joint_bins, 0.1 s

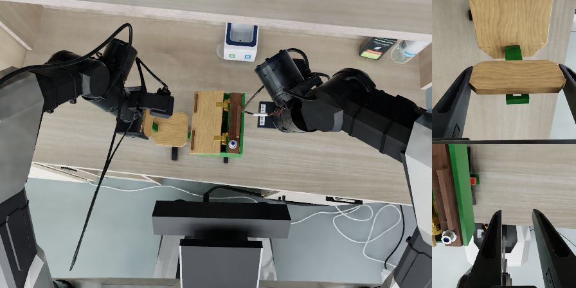R joints 40 110 -92 44 -20 36, 355 -128 226, 28 3 -96, -4 -100 -4, 27. L joints -21 119 -89 41 -10 73, 368 165 145, -2 -28 -96, -100 6 1, 75. Camera 152 -2 830, 23 0 -97, 2 -100 0

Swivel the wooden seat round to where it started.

128 128 128 128 128 128 66 128 129 124 131 127 130 82
